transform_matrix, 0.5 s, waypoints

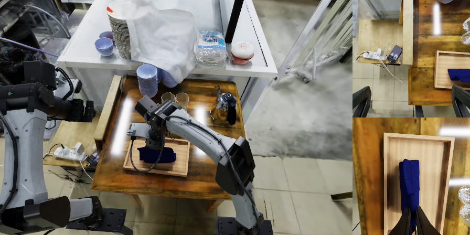R 263 94 151, 3 26 -96, 100 0 4, 9. L 274 332 315, 48 2 -88, 3 -100 0, 98. Camera -90 -8 852, 57 2 -82, 6 -100 2
right matrix: -0.013 0.999 0.034 0.263 0.964 0.003 0.264 0.094 0.264 0.036 -0.964 0.151; gripper: 0.009
left matrix: 0.879 0.033 0.476 0.274 0.027 -0.999 0.019 0.332 0.476 -0.004 -0.879 0.315; gripper: 0.098

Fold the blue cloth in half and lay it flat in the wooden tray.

right matrix: -0.013 0.999 0.034 0.304 0.973 0.005 0.233 0.090 0.232 0.036 -0.972 0.169; gripper: 0.000
left matrix: 0.879 0.032 0.476 0.274 0.027 -0.999 0.019 0.332 0.476 -0.004 -0.880 0.315
